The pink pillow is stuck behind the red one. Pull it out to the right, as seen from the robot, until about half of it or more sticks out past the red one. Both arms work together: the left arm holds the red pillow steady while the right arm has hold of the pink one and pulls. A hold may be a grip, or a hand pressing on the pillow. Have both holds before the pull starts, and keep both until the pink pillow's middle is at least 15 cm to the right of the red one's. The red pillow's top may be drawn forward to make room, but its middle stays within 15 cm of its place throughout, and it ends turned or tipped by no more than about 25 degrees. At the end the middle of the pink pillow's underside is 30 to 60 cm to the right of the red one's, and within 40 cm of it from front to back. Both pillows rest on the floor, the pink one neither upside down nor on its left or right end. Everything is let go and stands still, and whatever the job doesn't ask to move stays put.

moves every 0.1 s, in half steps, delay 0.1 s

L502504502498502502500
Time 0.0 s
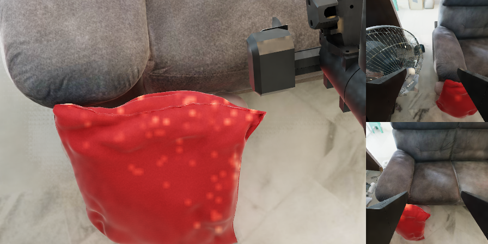C577 R539632314483563576598501520086 L414635283485564575598501519087

L505512507495506505500
L509526516490514508500
L515542524485522513500
L520554529480530518500
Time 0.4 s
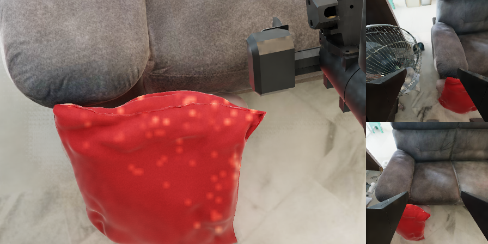C577 R539632314483563576598502520086 L416640285487568572599508510087

L528568533475538521500
L534578534475544523500
L536588530472548525500
L541598527470554526500
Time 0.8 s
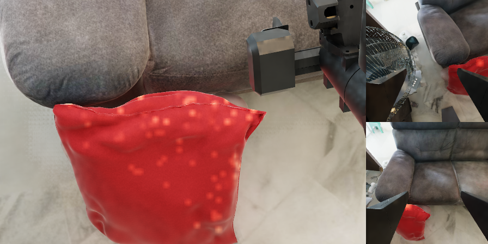C577 R539632314483563576598502520086 L422655291496579561595522478087

L546602524470558524500
L548606516471562522500
L549608508471564522500
L551608501473564521500
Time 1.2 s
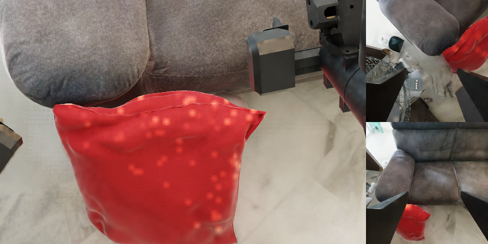C577 R539632314483563576598502520086 L431677294505591542572526435087

L550606496476564517500
L548602488477562513500
L545596483477560511500
L539588480478554508500
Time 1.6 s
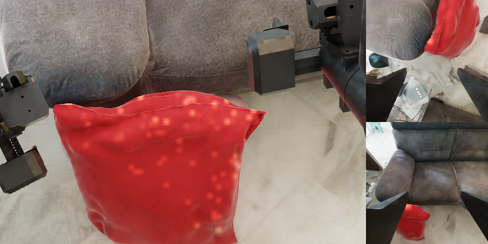C577 R539632314483563576598502520086 L439697292510597522535517408087

L535576479482548506500
L527564479487542503500
L523552480489534502500
L516538483489526502500
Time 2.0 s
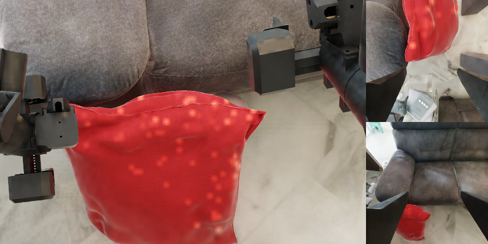C577 R539632314483563576598502520086 L445710288513599507504507400087

L510522492494516501500
L504506499
hold
hold
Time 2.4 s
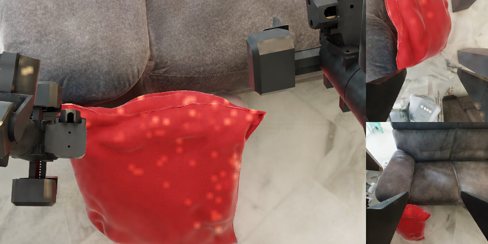C577 R539632314483563576598502520086 L446713287513599503498504400087

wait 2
R499504504
R495516515494500501500
R487532530487500501500
R481548543481502502500
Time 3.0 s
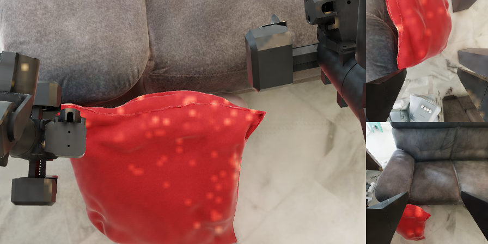C577 R538635317483566574598503520086 L446713287513599504498504400087

R475568552477502503500
R471586559471502504500
R466602562469502504500
R462616561467504503500
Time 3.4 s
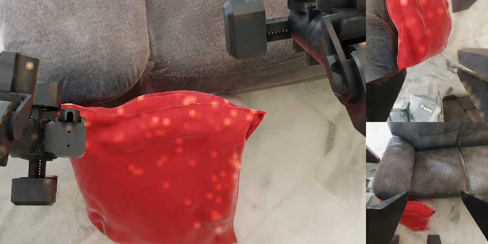C577 R532652328483578560598508517086 L446713287513599504498504400087

R462634555463506502500
R463642549463506502500
R465652538463506500500
R470658526464506498500
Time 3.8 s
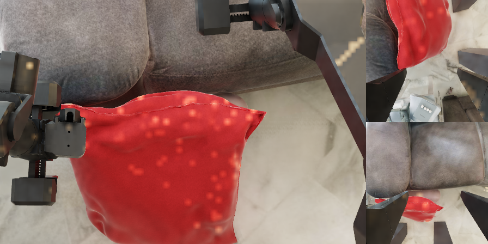C577 R525682338485591539599512510086 L446713287513599504498504400087

R470658514464506498500
R472648504467506499500
R478638495470506498500
R486622489474506497500
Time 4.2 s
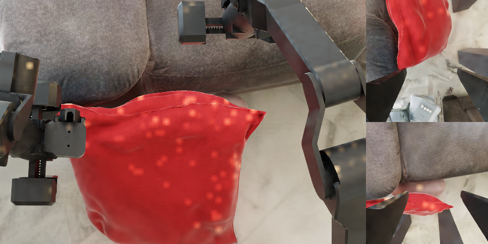C577 R521713339488598517599512502086 L446713287513599504498504400087

R489600485478504497500
R493574486484504499500
R496544491492502498500
R497516497
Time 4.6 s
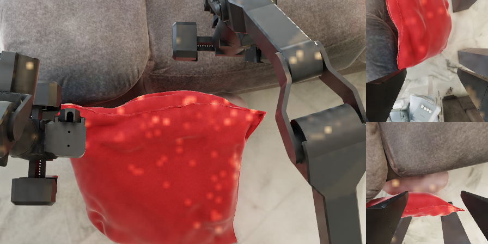C577 R520729336490599506599510498086 L446713287513599504498504400087

R500502500
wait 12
L500502498
hold
hold
hold
hold
hold
hold
R498512498500502502500
R499526496500506502500
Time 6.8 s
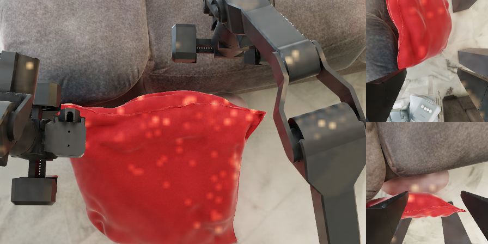C577 R519730336490599506599510498086 L446713287513599504498504400087

R500532492498506502500
R499528494498506502500
R499526494500506502500
R499528494500506502500
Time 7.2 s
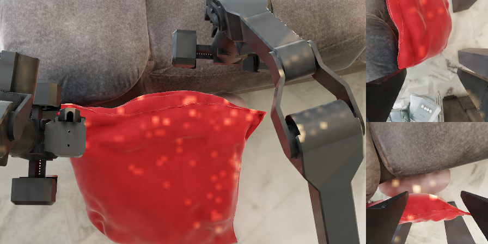C577 R520736334489599506599511494086 L446713287513599504498504400087

R499530494500506502500
R499528494
R499530494498504500500
R501528496498504500500
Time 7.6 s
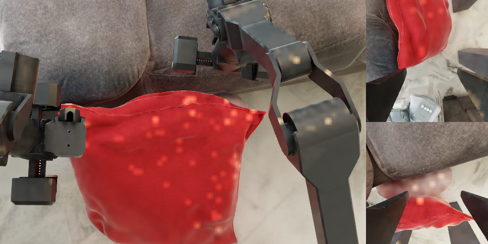C577 R520742333489599506599512490086 L446713287513599504498504400087

R498528498
R500530498500504502500
R500530498
R499530494
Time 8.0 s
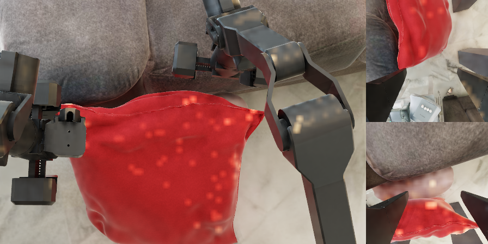C577 R520748332488599505598512488086 L446713287513599504498504400087

R499528496
R501530494
R499530494
R499528494
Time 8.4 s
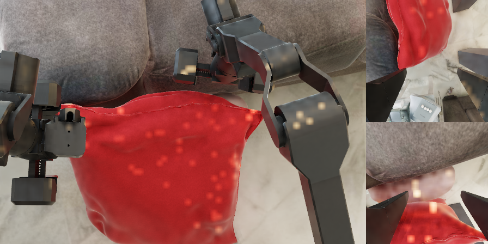C577 R520754331488599505598512488086 L446713287513599504498504400087

R499520496
R501508484
R499500475
R498496471
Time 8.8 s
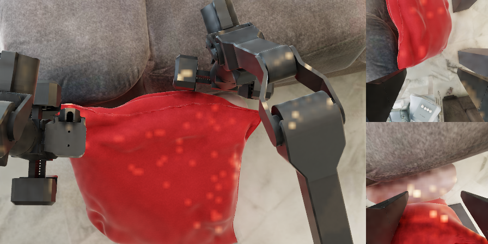C577 R520756328488599506598513488086 L446713287513599504498504400087

R498496473
R500494469
R501494467
R501494467
